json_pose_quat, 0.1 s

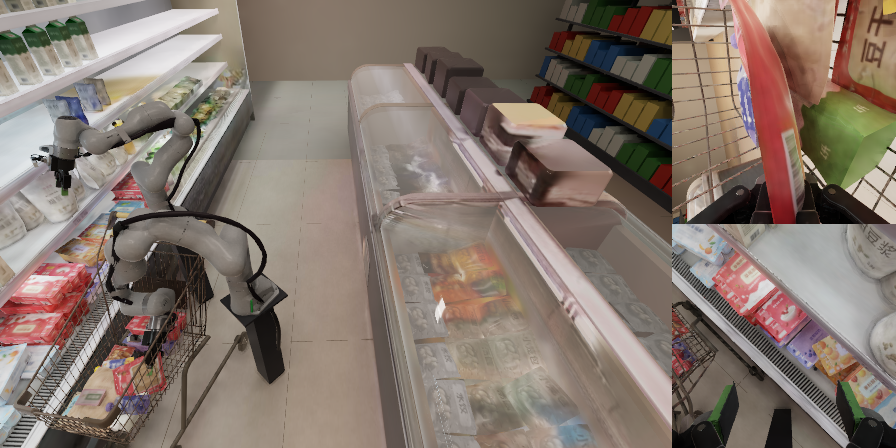R 355 -451 596, 48 -1 -88, 0 -100 1, 87. L 444 305 76, 64 59 -50, -35 -35 -87, 7. Camera 408 1348 1426, -57 -54 -62, -69 72 0
{"right": {"position": [0.355, -0.451, 0.596], "rotation": [0.004, 0.969, 0.000, 0.245], "gripper": 0.087}, "left": {"position": [0.444, 0.305, 0.076], "rotation": [0.458, -0.795, 0.340, -0.204], "gripper": 0.007}}

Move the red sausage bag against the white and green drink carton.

{"left": {"position": [0.442, 0.306, 0.077], "rotation": [0.459, -0.796, 0.340, -0.200], "gripper": 0.000}}
